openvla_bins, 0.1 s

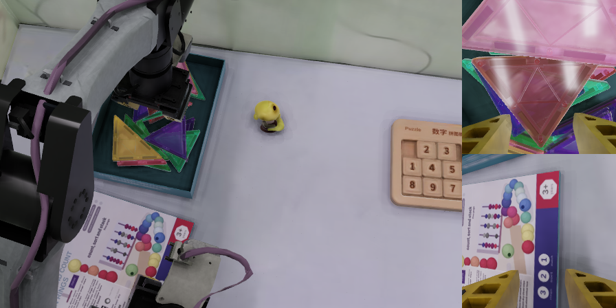R -84 175 744, -15 -23 96, 91 34 22, 34. L -116 -70 866, -9 39 92, 96 29 -3, 46. Camera 817, 0 -35 -94

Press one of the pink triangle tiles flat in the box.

128 128 128 128 128 128 93 128 128 128 128 128 128 125
